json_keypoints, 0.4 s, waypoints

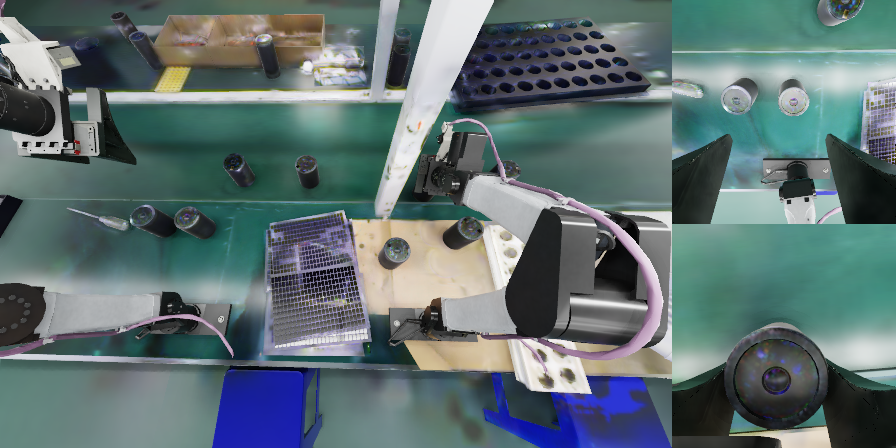R 382 -338 45, 66 -5 -75, -9 -100 0, 65. L 277 353 297, 45 0 -89, -1 -100 0, 86. Camera 20 -79 618, 37 2 -93, 2 -100 -2
{"right": {"points": [303.0, -332.1, 135.2, 385.8, -296.1, 45.5, 378.5, -380.7, 45.1]}, "left": {"points": [222.9, 352.8, 403.7, 277.1, 299.8, 296.6, 277.7, 406.0, 297.0]}}

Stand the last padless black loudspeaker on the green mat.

{"right": {"points": [295.6, -332.0, 163.4, 381.2, -304.0, 77.0, 376.0, -371.9, 76.7]}, "left": {"points": [222.8, 351.9, 403.6, 277.1, 299.2, 296.2, 276.8, 405.9, 296.8]}}
